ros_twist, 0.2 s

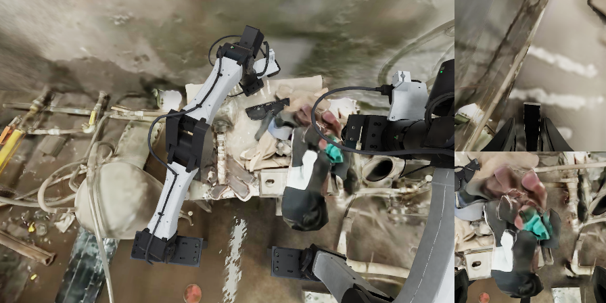R 273 -253 313, 47 1 -88, -2 -100 -2, 98. L 554 -11 87, 37 -24 -90, -83 -53 -20, 22. Camera 44 -1 745, 36 8 -93, 10 -99 -4

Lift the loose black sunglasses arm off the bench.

right_twist: {linear: {x: 0.000, y: 0.000, z: 0.000}, angular: {x: 0.00, y: 0.00, z: 0.00}}
right_gripper: {position: 0.098}
left_twist: {linear: {x: 0.000, y: -0.002, z: 0.000}, angular: {x: -0.02, y: -0.01, z: 0.02}}
left_gripper: {position: 0.004}
